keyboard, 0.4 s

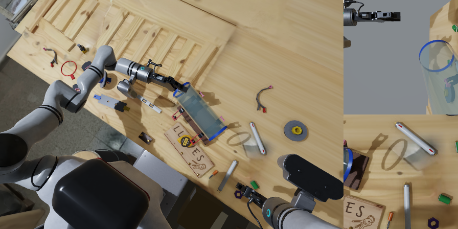R 168 530 -119, 0 100 0, 84 0 -54, 64. L -15 590 209, 91 0 -41, 1 100 0, 4. Camera 763, -10 97 20, 99 10 0

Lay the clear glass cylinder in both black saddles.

L> d1 f11 e1 x4
